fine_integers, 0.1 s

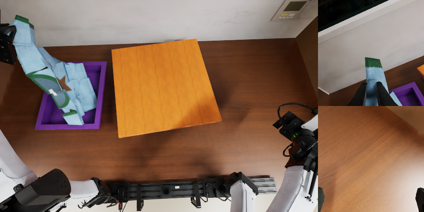R 199 -459 218, 55 -53 -65, -69 -72 0, 95. L 434 403 448, 94 -10 -32, -21 -92 -32, 12. Camera 66 28 794, 36 -2 -93, -4 -100 0
19919,-45899,21839,24116,-9749,11096,9460,43437,40265,44789,-23796,5517,-17444,1155

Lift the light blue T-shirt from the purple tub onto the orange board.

19919,-45894,21830,24139,-9763,11074,9460,43945,40503,50344,-21274,4651,-16149,0
